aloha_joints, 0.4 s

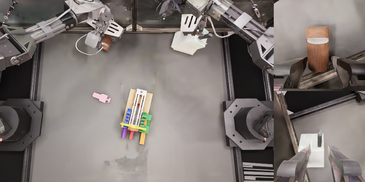R joints -46 29 -26 -16 112 -26, 326 -243 191, -14 -48 -87, -95 32 -3, 34. L joints 46 39 -17 2 68 158, 383 113 20, -5 3 -100, 43 90 1, 48. Camera -3 0 769, 18 -2 -98, 0 -100 2
[0.799, 0.686, -0.292, 0.040, 1.182, 2.760, 0.73, -0.798, 0.513, -0.446, -0.278, 1.953, -0.451, 0.51]

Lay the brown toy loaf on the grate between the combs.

[0.802, 0.695, -0.312, 0.035, 1.178, 2.762, 0.75, -0.798, 0.513, -0.446, -0.278, 1.953, -0.451, 0.51]
